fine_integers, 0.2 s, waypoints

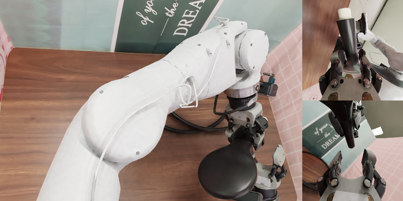R 288 -280 266, 78 22 59, -37 -60 71, 63. L 293 -213 302, -60 -40 -69, -54 -43 72, 40. Camera 159 192 871, 38 -27 -89, -11 -96 25
28780,-28019,26612,9241,7350,21278,6274,29319,-21304,30195,21443,-10679,-5111,4002

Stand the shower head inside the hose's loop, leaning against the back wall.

28967,-28141,26786,8979,7382,21176,6200,29457,-22618,30833,21632,-10215,-5103,0
